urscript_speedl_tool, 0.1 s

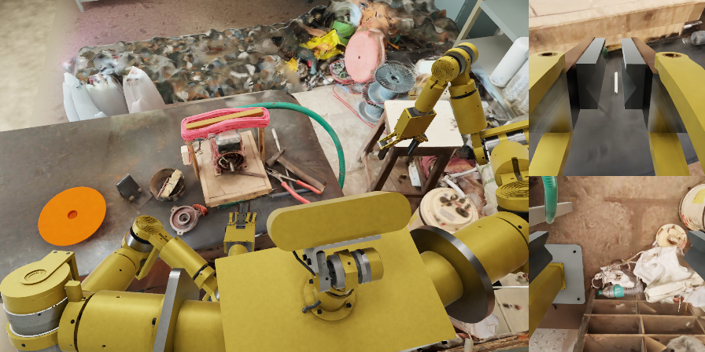R 443 941 681, -1 100 1, 98 1 22, 91. L -68 1016 521, 1 56 83, 100 -1 -1, 11. Camera 1075, 0 84 54, 100 0 0

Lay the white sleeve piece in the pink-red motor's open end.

speedl(in_tool([0.000, 0.000, 0.000, 0.00, 0.00, 0.00]), a=5) # right
rq_move(0) # right
speedl(in_tool([-0.003, 0.002, 0.019, 0.00, 0.00, 0.00]), a=5) # left
rq_move(221) # left
